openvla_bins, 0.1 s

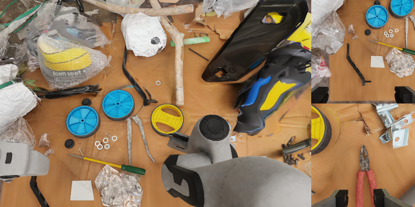R 135 169 870, 0 41 91, 93 33 -15, 30. L -340 165 637, -1 41 91, 100 -5 3, 78. Camera 973, 0 -41 -91

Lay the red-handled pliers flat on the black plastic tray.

127 135 129 127 127 126 234 128 128 128 128 128 128 255
